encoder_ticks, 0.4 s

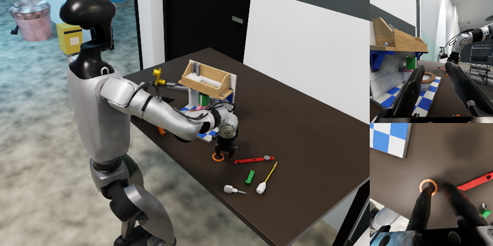R joints -47 -54 53 22 33 48 42, 306 -230 20, 17 19 -97, 69 -72 -2, 24. L joints -6 35 -45 19 -43 -52 -28, 253 30 116, 58 -75 32, -81 -58 9, 40. Camera -293 -829 783, 47 65 -60, 81 -58 0
1512,1431,2652,2297,2429,2592,2525,24,1978,2451,1536,2259,1560,1461,1728,40

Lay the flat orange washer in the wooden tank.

1515,1444,2658,2311,2424,2583,2525,23,1978,2451,1536,2259,1560,1461,1728,40
